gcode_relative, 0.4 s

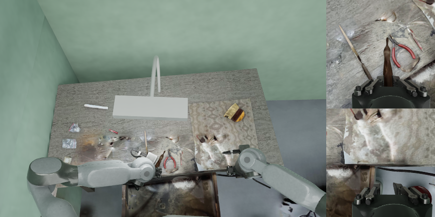R 392 -284 106, 8 5 -100, 15 -99 -3, 31. L 414 71 56, 31 -14 -94, -40 -92 0, 19. Camera 65 9 1406, 45 3 -89, 5 -100 -1

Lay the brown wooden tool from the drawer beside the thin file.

T1 G91 G1 X0.0 Y0.0 Z0.0 A0.0 B0.0 C0.0 S31.9
T2 G91 G1 X28.2 Y-2.2 Z-14.5 A-0.3 B0.0 C22.6 S0.0
